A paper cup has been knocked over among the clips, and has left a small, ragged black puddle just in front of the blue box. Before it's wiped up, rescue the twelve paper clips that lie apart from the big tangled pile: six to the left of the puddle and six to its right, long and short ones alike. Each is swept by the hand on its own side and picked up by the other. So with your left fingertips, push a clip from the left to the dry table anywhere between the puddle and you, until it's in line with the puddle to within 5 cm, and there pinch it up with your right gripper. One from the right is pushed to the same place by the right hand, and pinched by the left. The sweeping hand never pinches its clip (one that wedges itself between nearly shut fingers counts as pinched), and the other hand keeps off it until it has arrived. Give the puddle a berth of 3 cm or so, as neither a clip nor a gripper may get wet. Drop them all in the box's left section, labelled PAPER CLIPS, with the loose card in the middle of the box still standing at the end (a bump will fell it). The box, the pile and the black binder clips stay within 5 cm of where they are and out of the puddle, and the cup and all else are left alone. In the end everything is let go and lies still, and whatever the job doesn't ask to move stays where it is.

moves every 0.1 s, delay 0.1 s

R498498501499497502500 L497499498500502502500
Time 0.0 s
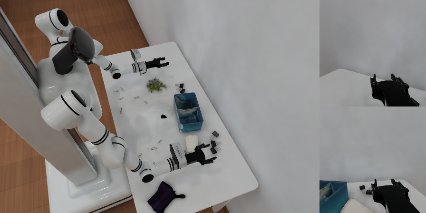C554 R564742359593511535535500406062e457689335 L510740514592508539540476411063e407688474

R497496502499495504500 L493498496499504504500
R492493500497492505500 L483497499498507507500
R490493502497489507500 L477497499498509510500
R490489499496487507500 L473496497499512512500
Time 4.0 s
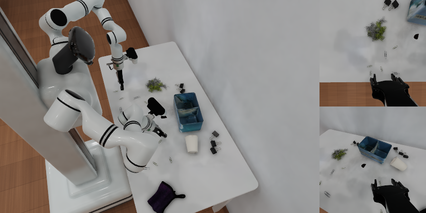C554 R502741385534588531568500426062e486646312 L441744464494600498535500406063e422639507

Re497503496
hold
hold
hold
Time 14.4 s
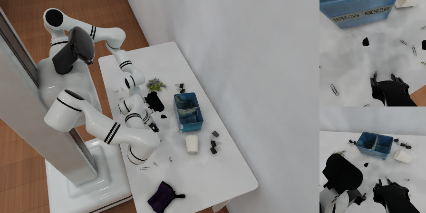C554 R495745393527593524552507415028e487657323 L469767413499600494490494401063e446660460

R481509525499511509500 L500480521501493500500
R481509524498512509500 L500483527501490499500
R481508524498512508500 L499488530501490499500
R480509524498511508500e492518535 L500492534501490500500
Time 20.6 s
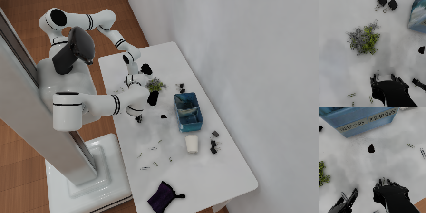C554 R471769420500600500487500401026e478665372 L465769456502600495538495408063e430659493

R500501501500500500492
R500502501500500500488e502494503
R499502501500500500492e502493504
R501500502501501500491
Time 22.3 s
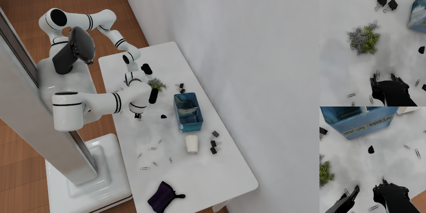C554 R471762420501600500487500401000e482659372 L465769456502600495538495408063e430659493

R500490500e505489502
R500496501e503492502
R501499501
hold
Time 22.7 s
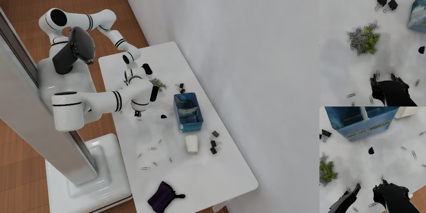C554 R472760420501600500487500401000e483656373 L465769456502600495538495408063e430659493

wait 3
R500501500
R499502501
R499500501500500500527
R497498502500501500527
R496493504500502500522
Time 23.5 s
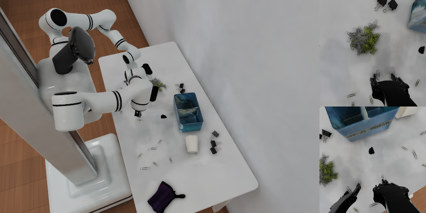C554 R471760420501600500486500401013e483656373 L465769456502600495538495408063e430659493

R494490506500503500505
R495493504
R498498501
hold
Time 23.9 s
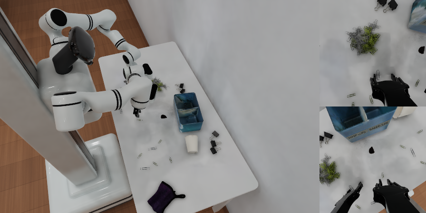C554 R470758421501600500483500401027e483655374 L465769456502600495538495408063e430659493

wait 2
R500507498
R502514496500499501500
R503519495
R502518496500499500500
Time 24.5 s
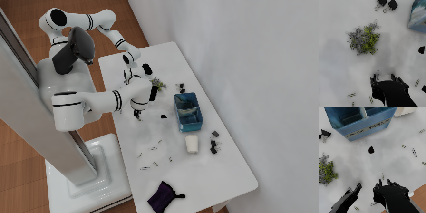C554 R471761420500600500484500401027e482657373 L465769456502600495538495408063e430659493

R500515497
R500511499
R501509499
R501509500
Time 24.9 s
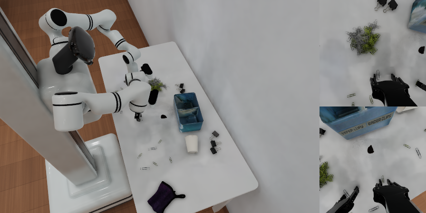C554 R471766419500600500485500401027e481660373 L465769456502600495538495408063e430659493

R500509500
R500509500
R499506499
R500504500
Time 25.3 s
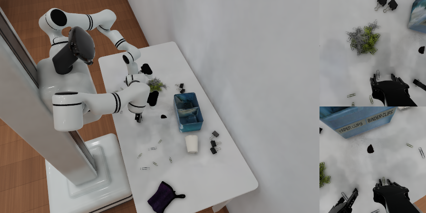C554 R471769419500600500485500401027e480662373 L465769456502600495538495408063e430659493

R500504500
R500504500
R500502500
hold
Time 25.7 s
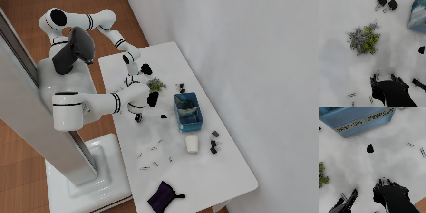C554 R471770419500600500485500401026e479662373 L465769456502600495538495408063e430659493

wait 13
R500500500
R500499500
hold
hold
R501501499500500500492
R501502499500500500492
R501503500500500500488
R500503500500500500493
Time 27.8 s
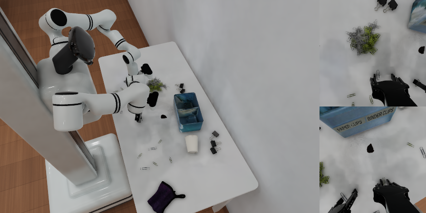C554 R471770419500600500485500401017e479662373 L465769456502600495538495408063e430659493

R499503500500500500492
R499503499500500500495
R499502499499500500489
R500502498499500500492
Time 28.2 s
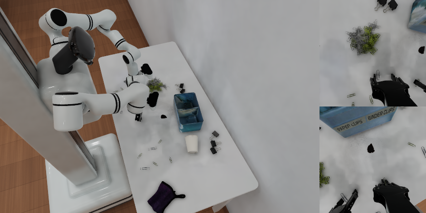C554 R471771420500600501485501401007e479663373 L465769456502600495538495408063e430659493

hold
hold
hold
R500496499
R500491499
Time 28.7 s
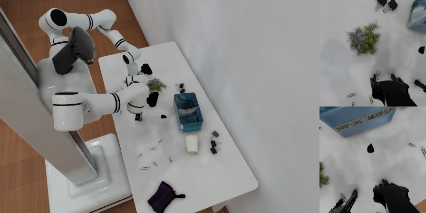C554 R471771419500600500485500401005e479662374 L465769456502600495538495408063e430659493

R500482500
R500475501
R501477501
R502482500
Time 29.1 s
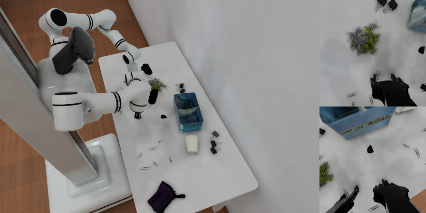C554 R471764419500600500485500401005e482659373 L465769456502600495538495408063e430659493

R501490500
R501496500
hold
hold
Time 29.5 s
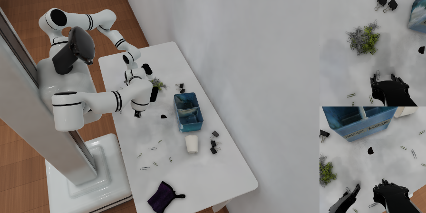C554 R471760419500600500485500401005e484656372 L465769456502600495538495408063e430659493

hold
R503498504503499500496
R508495507506497500496
R515492511508495499496
R520490514509494498496
R522488516510494497496
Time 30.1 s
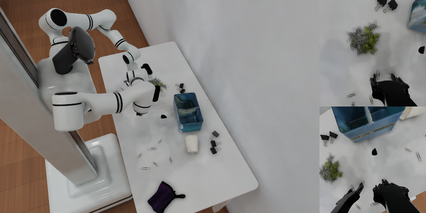C554 R475758422500600508491508401005e486655369 L465769456502600495538495408063e430659493

R522488515509494497496
R522488515508494496496
R522488515507494496496
R521488515506494495496
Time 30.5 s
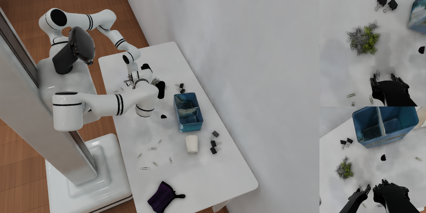C554 R483753430504598521503521402005e489653364 L465769456502600495538495408063e430659493

R522488515506495495496
R523488515505494495496
R524488515504494494496
R524488513504495494496 L501500496
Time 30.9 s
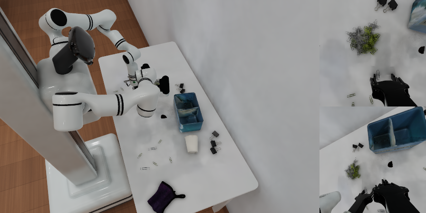C554 R492748435508596528513527405005e490650363 L465769456502600495538495408063e430660492

R524488512504494494496 L502500493500501500500
R527488510503495494496 L503500489500506500500
R527489509502495494496 L503500486500511500500
R527490507502495493496 L503500480500510501500
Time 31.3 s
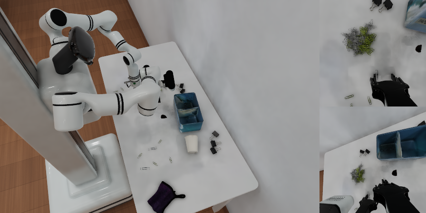C554 R500744439512594533522529407005e491648362 L466769453502600495533495406063e432660490

R528490505501495493496 L503500476500508501500
R529491502501495493496e501501495 L504499473500505500500e509507481
R529492500501495493496e501502493 L505499472e508508480
R529497495500495493496 L506500471
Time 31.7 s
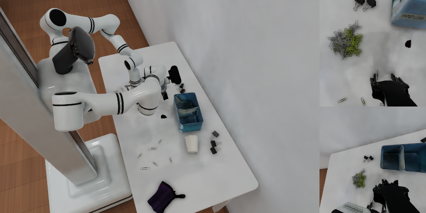C554 R510740442518592536533529410005e491647362 L468769444501600495524495403063e436661484

R530498495500496493496 L506500470
R530501496501496493496 L506500471
R529504496500495493496 L506500472
R528508496500495493496 L505499474
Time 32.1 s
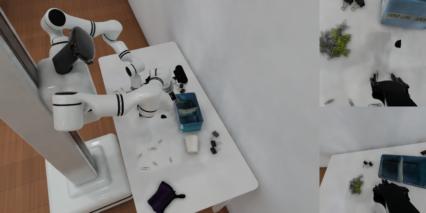C554 R521740441524589538542526413005e491648360 L470769433501600495524495403063e440663476

R526511499500496493496 L505499475
R523516499500497495496 L504500479
R521518500500497496496 L503500481
R516517500 L502499483
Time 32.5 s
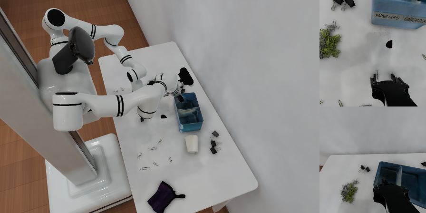C554 R532744440530587540550521416005e490651361 L473769425501600495524495403063e443664468

R512514502 L502499483
R506508502500501501530 L502500485e507494485
R501503501500501501530 L502500486e507494485
R499501501500500500524 L504499488
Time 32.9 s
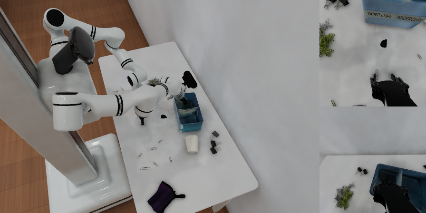C554 R536748441530587540550521416028e488655365 L474769419501600495524495403063e445663461

R500501500500500500506 L503499488
L502499490
L501500492
L500495498
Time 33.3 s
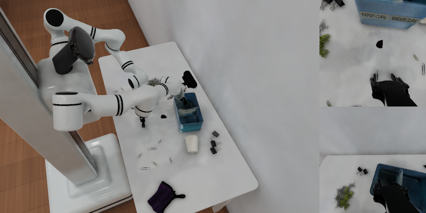C554 R536748441530587540550521416033e487655365 L475769415501600495524495403063e446662458

L499490501
R494495500500500500494 L499485506500498500500e507485511
R488490499500500500494 L498483510e507483514
R481488496499500502495 L497482513500497499500
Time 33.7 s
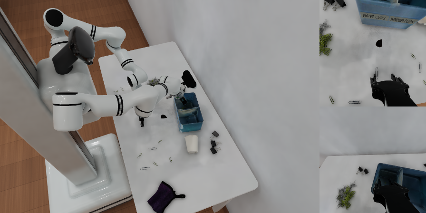C554 R534747441530587540549522416031e488654364 L474765415501600495525495403063e447660461

R477488493498501505500 L495484517501495500500
R474491492498501506500 L492488521501494500500
R473493492498501506500 L491490521501494500500
R473497492498501505500 L489493522501494500500
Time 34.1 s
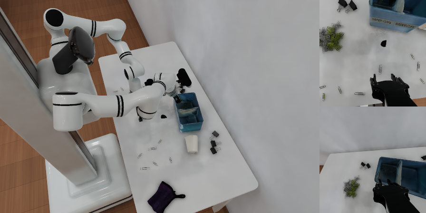C554 R523743439523590538545525414028e491650359 L469759421501600495532495405063e447655470

R473499490498501505500e501503490 L489495522501494499500
R472503490498501506500e500505491 L487498523500495500500
R471506489498502506500 L487499522500495500500
R471507490497502506500 L488499522501493500500
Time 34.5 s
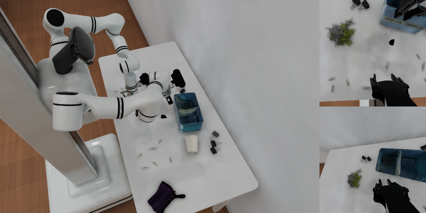C554 R513743436517592536542526413028e492650357 L465758428502600495538495408063e444654477

R472507490497501505500 L487499520500494500500
R472509490497502506500 L487499521500494500500e484506522
R471511490496502506500 L487500522501494500500e482507522
R469512490494502506500 L485500523501493500500
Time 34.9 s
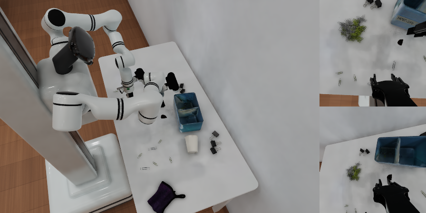C554 R502746432511594532536526410028e491651356 L459758435502600495546495411063e439655485

R465513489493502506500 L483499524500493500500
R464513490493502506500e494512508 L482499527500493500500
R474509493495501504500e495511505 L489500520501495500500
R476509494495501503500 L490500517501495500500
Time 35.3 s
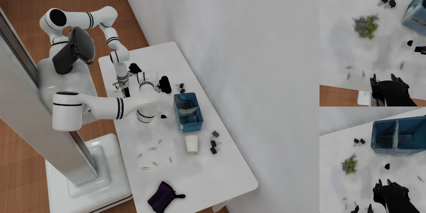C554 R488751428504597522531520407028e489654359 L452757444502600496554495416063e431656494

R476509492493502503500 L489499516500495499500e480505515
R482506495495500502500 L491500514500496500500e483506512
R485505496495501501500 L492500513501496500500
R485506494493502501500 L493499512500497500500
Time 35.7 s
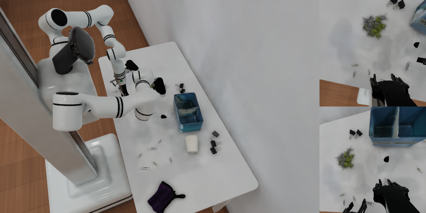C554 R481754425502599515527514405028e487656363 L448757448503600495559495419063e426656498

R484506495493500501500 L492500513500497500500
R489505496496500501500 L494500510
R491504496496501500500 L495500507501498500500
R492504496495501500500 L497500506e491504504
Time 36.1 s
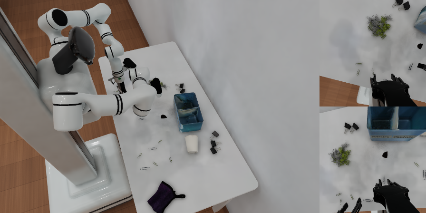C554 R477756424501600509526508404028e485657368 L446757452503600495561495421063e422656501

R491503497496500500500 L496500507500498500500e490504504
R493503497496500500500 L496500506
R493503496496500500500 L496500506500498500500
R493503497496500500500 L497500506
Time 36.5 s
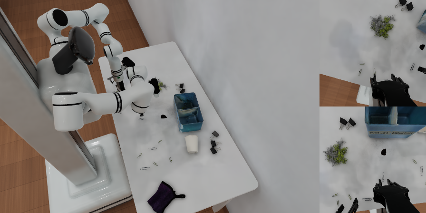C554 R474757423501600503525503403028e483657371 L444757453503600496562495422063e420657502

R494502498 L498500505
R498501498 L499500503
hold
hold
